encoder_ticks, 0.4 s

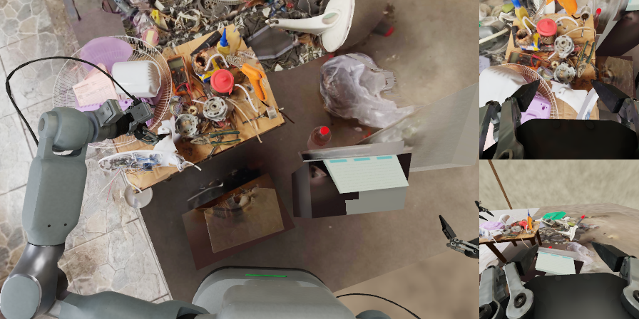R joints -126 54 120 121 66 -33 -55, 303 -450 261, 89 36 -27, 38 -93 1, 101. L joints 133 17 -112 -82 -39 35 73, 544 346 170, 33 -48 -81, -87 -49 -6, 93. Camera 278 107 1055, 17 0 -99, 2 -100 0
615,2668,3411,3422,2794,1671,1423,101,3561,2240,778,1115,1602,2450,2878,93

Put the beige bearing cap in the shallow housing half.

615,2668,3411,3422,2794,1671,1423,101,3431,2456,1034,1213,1516,2542,2828,65
